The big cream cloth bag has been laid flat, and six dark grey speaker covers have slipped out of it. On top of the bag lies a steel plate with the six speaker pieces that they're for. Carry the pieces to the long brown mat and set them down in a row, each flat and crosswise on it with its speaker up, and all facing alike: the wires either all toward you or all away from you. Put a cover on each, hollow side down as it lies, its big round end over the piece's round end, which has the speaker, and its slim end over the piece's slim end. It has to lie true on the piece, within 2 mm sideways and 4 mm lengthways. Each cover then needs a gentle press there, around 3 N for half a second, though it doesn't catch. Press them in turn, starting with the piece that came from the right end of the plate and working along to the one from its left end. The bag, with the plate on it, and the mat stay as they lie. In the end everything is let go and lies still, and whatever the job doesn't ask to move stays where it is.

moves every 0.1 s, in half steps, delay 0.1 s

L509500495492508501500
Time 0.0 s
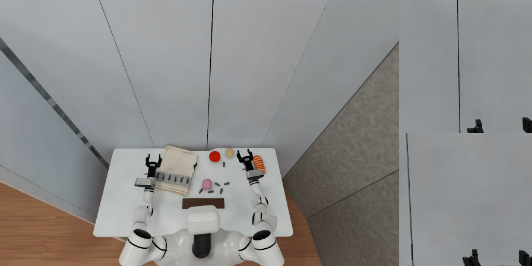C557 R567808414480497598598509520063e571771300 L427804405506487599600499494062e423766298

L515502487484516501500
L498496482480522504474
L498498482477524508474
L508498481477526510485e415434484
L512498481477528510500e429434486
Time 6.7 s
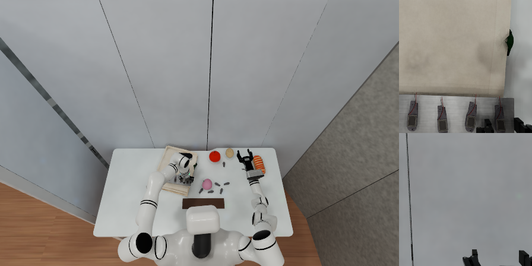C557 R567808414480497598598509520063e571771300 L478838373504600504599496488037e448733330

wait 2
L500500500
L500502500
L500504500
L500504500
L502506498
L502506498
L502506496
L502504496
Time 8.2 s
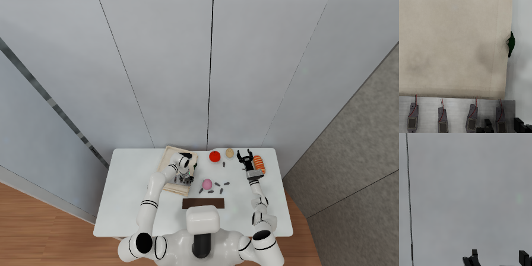C557 R567808414480497598598509520063e571771300 L478839374505600504599496488037e449734329

hold
hold
hold
hold
L502502498
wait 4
L500500500500500500489
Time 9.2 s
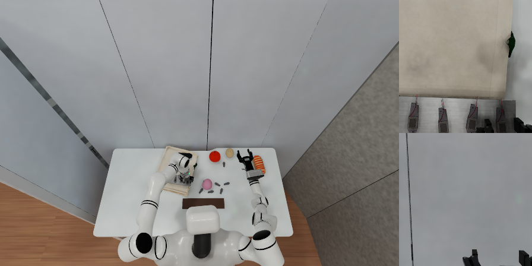C557 R567808414480497598598509520063e571771300 L478839374504600504599496488037e449734329

L500500500500500500489
L498502500500500500487
L498502500500500500492
L498504500500500500493
L498504502
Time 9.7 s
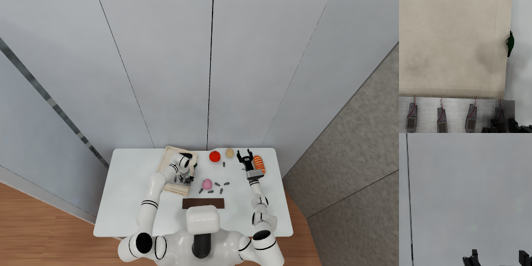C557 R567808414480497598598509520063e571771300 L478839374505600504599496487019e450734329

hold
hold
L500502498500500500483
L500502498500500500483
L498500500500498500488
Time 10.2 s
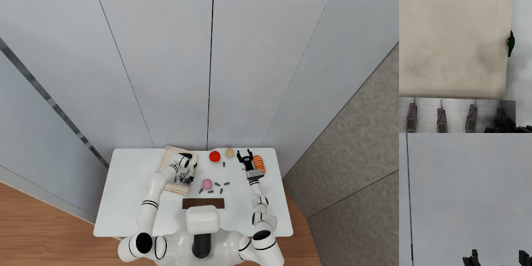C557 R567808414480497598598509520063e571771300 L478840373505600504599496487013e450734329

L498500502500498500488
L498500502500500500488
hold
hold
hold
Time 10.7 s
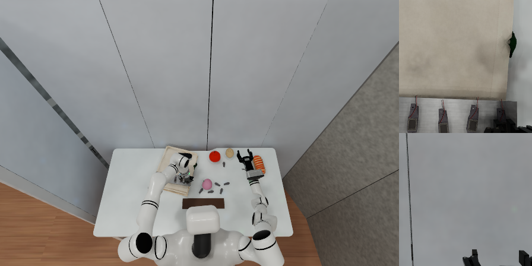C557 R567808414480497598598509520063e571771300 L478840374505600504599496488013e449734329

hold
L502486498
L502474498502498500490
L514474483504496502490
L529482464504496502490
L527490472
L526494478504500500490
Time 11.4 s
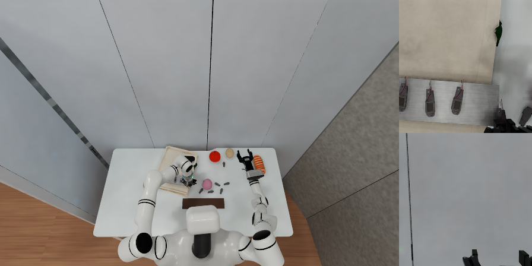C557 R567808414480497598598509520063e571771300 L484836366504600505599496490013e446729331

L535500465504496502490
L551502450502500500490
L551504450504500500490
L549506450504500500490
L551508450502500502490
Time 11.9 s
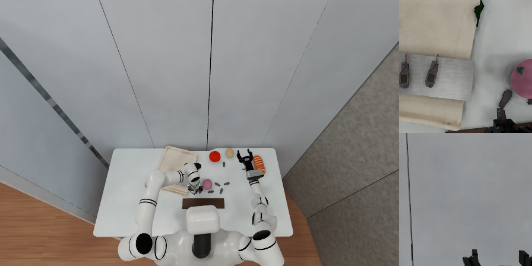C557 R567808414480497598598509520063e571771300 L493837356503600507600497495013e449728331

L531504471e519516494
L531506467502502500490e517520493
L532514457502496502490
L549516442
L531508469
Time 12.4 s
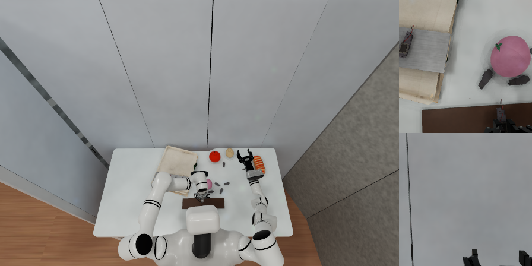C557 R567808414480497598598509520063e571771300 L504839344502600508600498498013e456731329

L529510468502502500490
L533512465504498502490
L542512454502500500490
L531510465
L524508474
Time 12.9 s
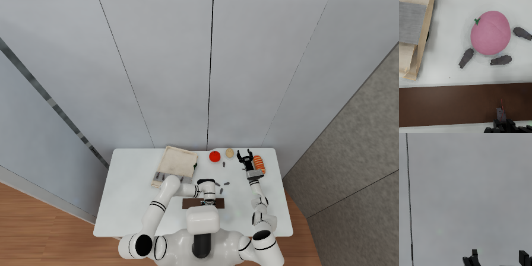C557 R567808414480497598598509520063e571771300 L512842335501600510600499500013e465733326

L520508480
L515506485502500502490
L513504487
L513502487
L511502491
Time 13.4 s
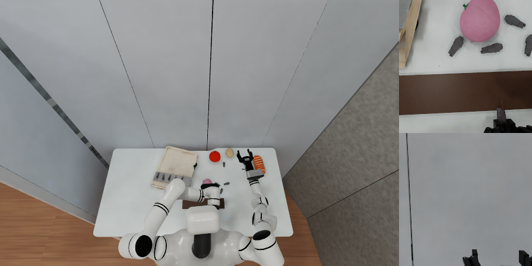C557 R567808414480497598598509520063e571771300 L516844330500599510600500500013e469734323

L511504491
L511504491502498500490
L509502493
L504500498
hold
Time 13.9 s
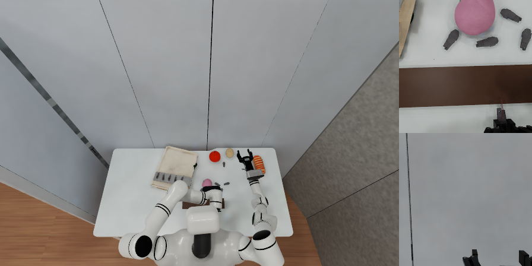C557 R567808414480497598598509520063e571771300 L517844328500599511600500500013e472735322

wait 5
L500508518
L501516534
L500512522
L499514512
L501518516
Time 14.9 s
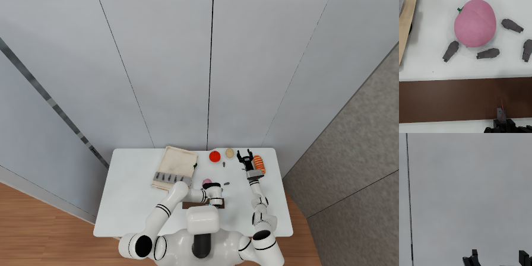C557 R567808414480497598598509520063e571771300 L518847334500599511600500499013e472737321

L498518518
L501516510
L501514508
L501512506
L499510506
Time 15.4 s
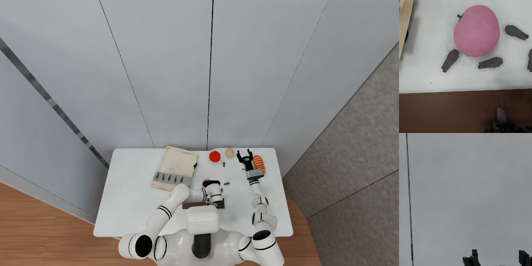C557 R567808414480497598598509520063e571771300 L518850339500599512600500500013e474740319

L499510508
L501510508
L502508502
L500504496
hold
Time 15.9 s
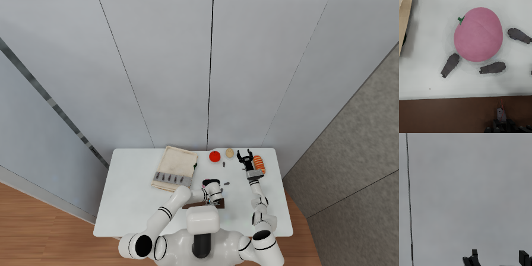C557 R567808414480497598598509520063e571771300 L518852341500599511600500500013e475741317

hold
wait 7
L500502500
hold
L500504500
L502504498
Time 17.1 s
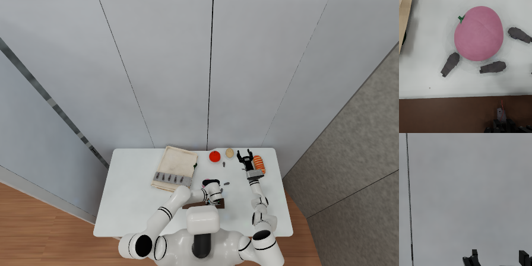C557 R567808414480497598598509520063e571771300 L517852341500599511600500500013e474741317

L502502496
L504502496
L502502498
L500500500
hold
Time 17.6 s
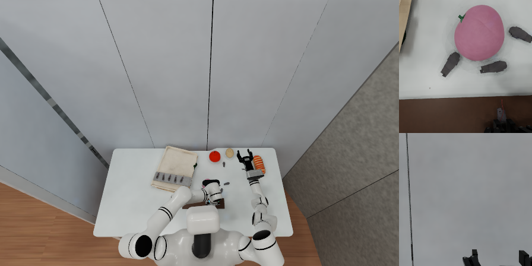C557 R567808414480497598598509520063e571771300 L517852341500599511600500500013e475741317

hold
hold
hold
L500500502500500500514
L500500502500500500510
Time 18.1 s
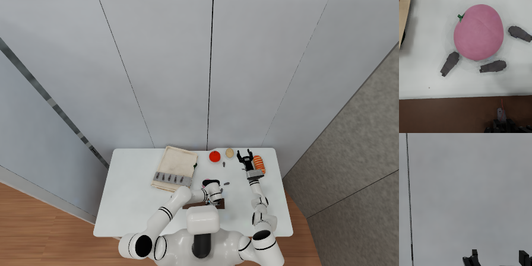C557 R567808414480497598598509520063e571771300 L517852340500599511600500500014e475741317

L500500502500500500507
hold
hold
hold
L502496500
L502492500
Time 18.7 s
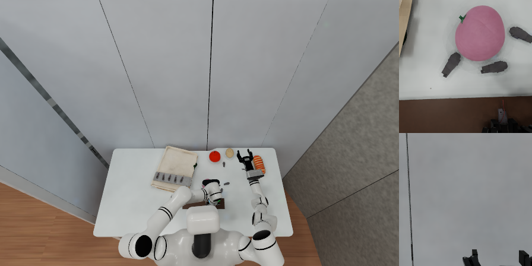C557 R567808414480497598598509520063e571771300 L517852340500599511600500500021e474740318

L498480502500502500500
L493470507502506500500
L472464524502510498507
L449464536502510498507
L453474536
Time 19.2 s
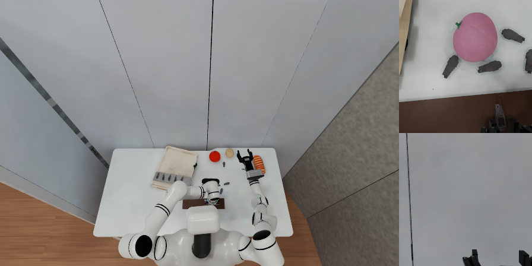C557 R567808414480497598598509520063e571771300 L513845342502599510600499493027e468735323

L455478532500504500500
L445476529498508500500
L432472538500506500500e426486523
L455482526e449498511
L454488526500502500500
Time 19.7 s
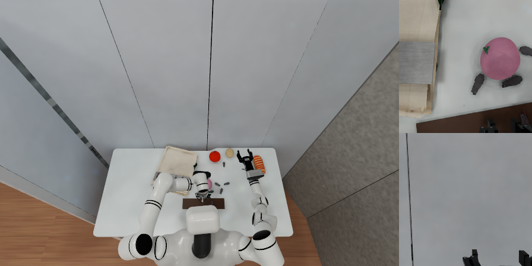C557 R567808414480497598598509520063e571771300 L501840349503599511599498488028e454731329

L448484525498508498500
L432478538500506500500
L458486524
L458490522500502500500
L446490525498508498500
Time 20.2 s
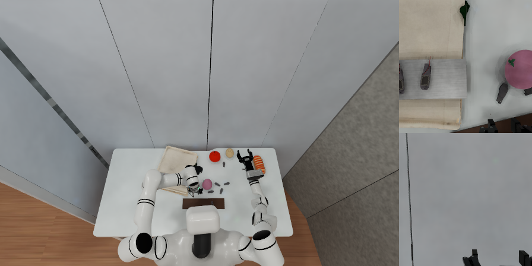C557 R567808414480497598598509520063e571771300 L491836355505599510598497479028e442728331

L428488538498506498500
L456492522
L458494522500502500500
L452494524500508500500
L441496529500504500500
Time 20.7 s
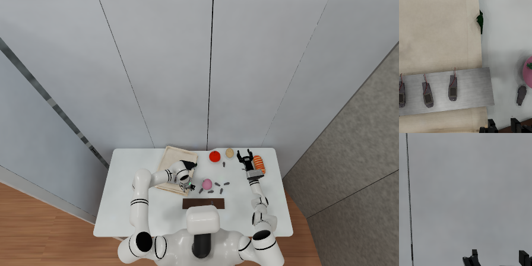C557 R567808414480497598598509520063e571771300 L478834362506599509596497472028e433727330

L454496522
L464498517498500498500
L471498513498502500500
L475500510
L481500508500502500500
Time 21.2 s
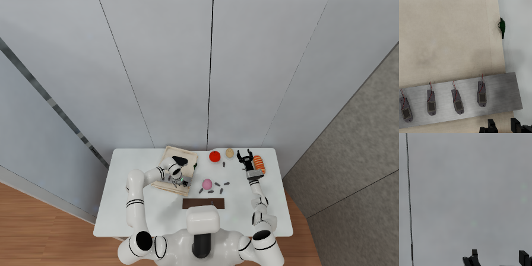C557 R567808414480497598598509520063e571771300 L469833366507599508595496470028e427727329

L483500507
L483500507
L485498507500500498500
L485498509
L487500507498500500500
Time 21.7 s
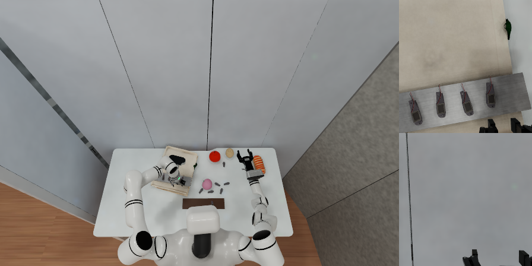C557 R567808414480497598598509520063e571771300 L466833368508599508595495468028e425727329

L494500501
hold
L502500496
hold
hold
hold
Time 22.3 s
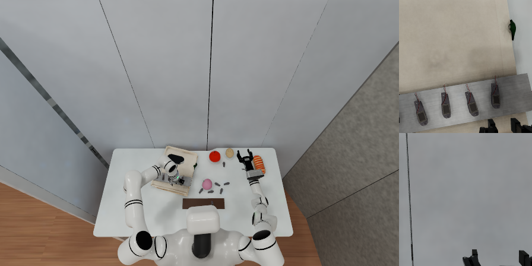C557 R567808414480497598598509520063e571771300 L465833368508599507595495468028e426727329

hold
L505504512
L510510525
L516514527
L516516522
L513514517
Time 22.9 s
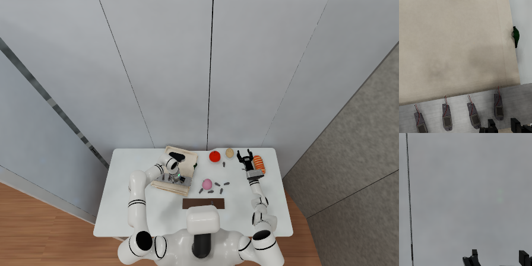C557 R567808414480497598598509520063e571771300 L466836374508599507595495468028e431730329

L511512513
L509510511
L507506507
L506508503
L504512500
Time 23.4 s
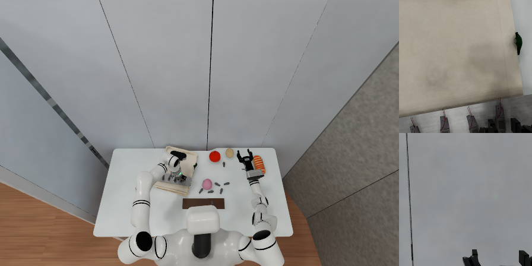C557 R567808414480497598598509520063e571771300 L467838376508599507595495468028e436733329

L504510500500500500494
L502508500500500500494
L502506500502500500491
L502504500502500498494
L496504502500500500494
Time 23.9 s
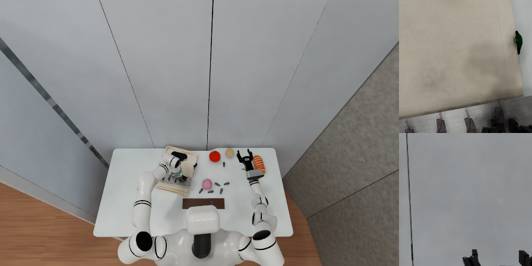C557 R567808414480497598598509520063e571771300 L469840376508599507594495467018e438734329

L492502503
L502502500500500500484
L502500500500500498485
L500500502500500500488
L500500502500498500488
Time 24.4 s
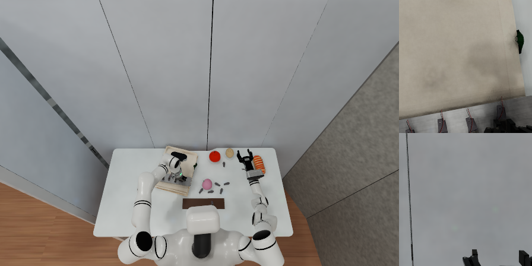C557 R567808414480497598598509520063e571771300 L468840376508599507594495467013e438734329

L500500500500500500488
hold
hold
hold
L500486500500496500490
L500472500502492500490
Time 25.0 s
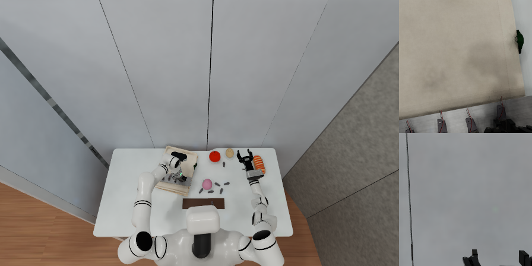C557 R567808414480497598598509520063e571771300 L469839376508599507595495469013e437733329

L518470483504490502490
L537476467504488502490
L534484475
L532492477504496502490
L541496466504490502490
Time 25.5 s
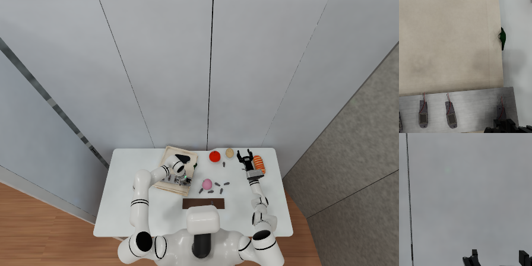C557 R567808414480497598598509520063e571771300 L475835369505599510598497479013e435728330

L558496455502494500490
L534498475
L537506471502498502490
L544510462502490502490
L563512447502494500490
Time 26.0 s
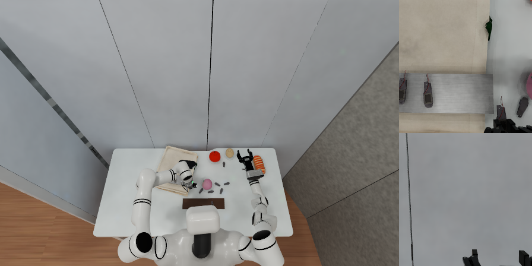C557 R567808414480497598598509520063e571771300 L486836360504599511599497487013e440728331

L537508471
L537512469500500502490
L541518464502492502490e537528491
L557524449502494502490e545534488
L533518465
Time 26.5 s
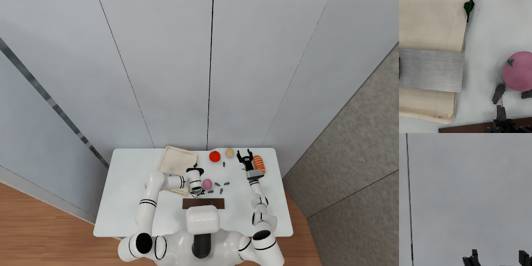C557 R567808414480497598598509520063e571771300 L497839351502599514600499494013e449731330

L535518467500500500490
L539524469502494500490
L544526460
L535522467500500502490
L522524478500498502490
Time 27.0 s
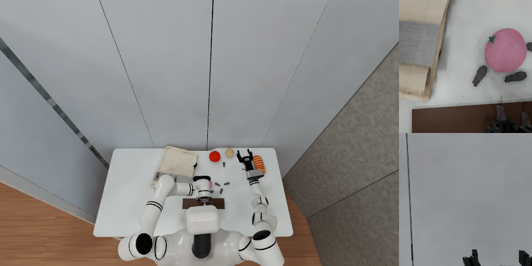C557 R567808414480497598598509520063e571771300 L506845343501599514600499498013e458736327

L513524485500496502490
L509522491
L509520493502498500490
L507516493
L507514493500498500490
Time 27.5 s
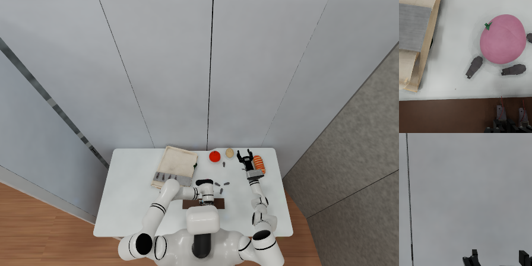C557 R567808414480497598598509520063e571771300 L508850341500599515600500501013e463740324

L505514494
L505512492
L503510494
L500510498
L498506500
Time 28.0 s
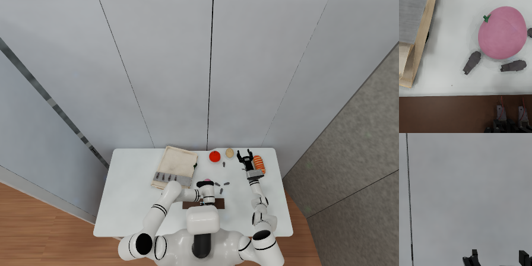C557 R567808414480497598598509520063e571771300 L509852340500599515600500502013e464742322

L498504498
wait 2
L500500498
L500498498
L500498498500500502514
L500498500500500500510
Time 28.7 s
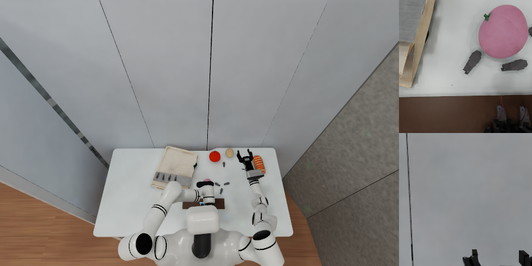C557 R567808414480497598598509520063e571771300 L509852340499599514600500502015e464742322

L502500500500500500507
hold
hold
hold
L500496500
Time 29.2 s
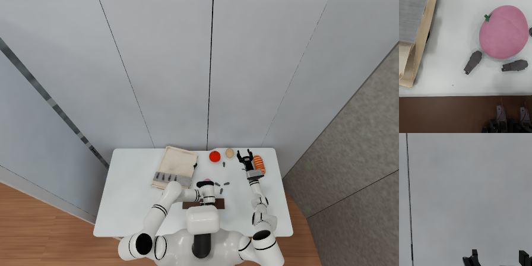C557 R567808414480497598598509520063e571771300 L509852340499599514600500502021e465742322

L500490500
L498478502
L495468508500500500500
L472460522498502498507
L449456536498502498507
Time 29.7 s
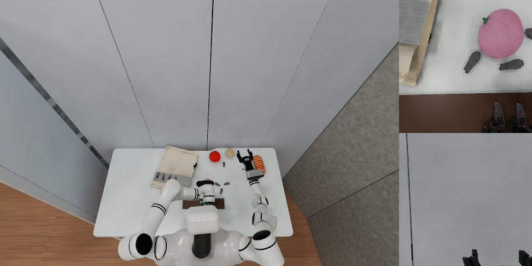C557 R567808414480497598598509520063e571771300 L508847339501599513600499499024e460738325

L434458544498500500500
L436462540
L438466539498498500500
L461480527
L459482527500498498500
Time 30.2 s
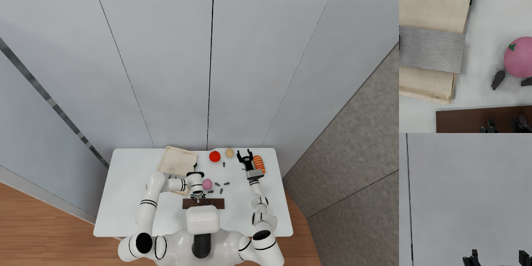C557 R567808414480497598598509520063e571771300 L494838349501599511600499499028e446731330

L449480528498502498500
L432476542498500500500
L460484525
L458490524
L449490528496502498500
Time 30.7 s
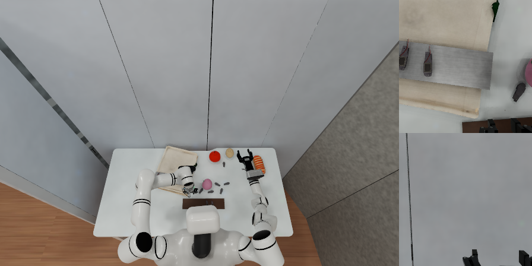C557 R567808414480497598598509520063e571771300 L483835354503600509600498496028e436728331

L432486540
L456490524
L458496522498498500500
L454500526
L443500533498498500500
